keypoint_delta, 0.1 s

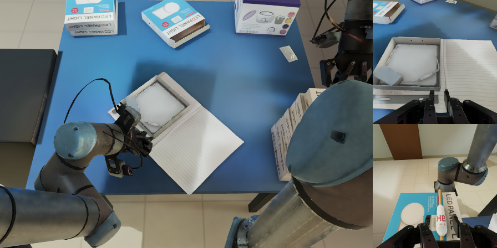R 382 553 364, -3 73 -68, -100 0 5, 44. L -88 804 386, 39 82 42, 73 0 -69, 22. Camera 854, 4 88 48, 100 -4 0

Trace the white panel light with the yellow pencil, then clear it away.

R500508499494500501503500500 L500507501503500498497500504
